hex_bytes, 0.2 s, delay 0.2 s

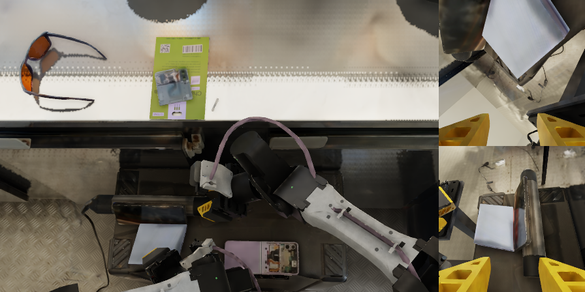R -94 932 214, -81 58 -6, 3 14 99, 37. L -196 996 84, -55 77 33, 37 58 -72, 37. Camera 1111, -7 94 33, 100 7 0

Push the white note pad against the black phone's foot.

done
